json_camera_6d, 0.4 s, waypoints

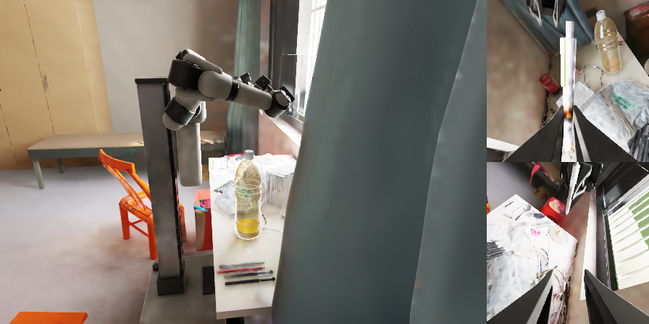R 120 -220 1146, -10 -2 99, 74 -67 6, 30. L 64 -275 1350, 25 63 -74, -90 43 6, 9. Camera 614, 0 -94 -34
{"right": {"position": [0.120, -0.220, 1.146], "rotation": [-0.663, -0.745, -0.079, 0.742, -0.667, 0.062], "gripper": 0.030}, "left": {"position": [0.064, -0.275, 1.350], "rotation": [-0.353, -0.649, -0.674, -0.903, 0.426, 0.063], "gripper": 0.009}}

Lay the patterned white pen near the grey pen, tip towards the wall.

{"right": {"position": [0.123, -0.259, 1.226], "rotation": [-0.514, -0.787, -0.341, 0.847, -0.529, -0.055], "gripper": 0.032}, "left": {"position": [0.097, -0.302, 1.267], "rotation": [-0.465, -0.738, -0.489, -0.864, 0.499, 0.069], "gripper": 0.000}}
